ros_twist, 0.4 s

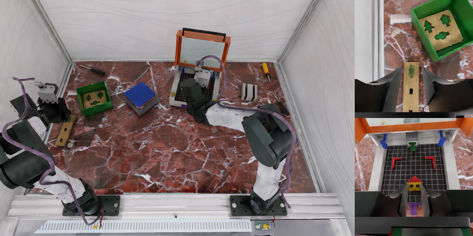R 454 -90 118, 92 -15 -37, -18 -98 -5, 25. L 369 479 83, 83 -5 -56, -7 -100 -2, 39. Camera -120 2 857, 51 -1 -86, 0 -100 1

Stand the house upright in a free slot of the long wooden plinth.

right_twist: {linear: {x: -0.165, y: 0.226, z: 0.017}, angular: {x: 0.52, y: -0.10, z: 0.93}}
right_gripper: {position: 0.000}
left_twist: {linear: {x: -0.117, y: -0.165, z: 0.046}, angular: {x: -0.82, y: 0.68, z: -0.10}}
left_gripper: {position: 0.039}
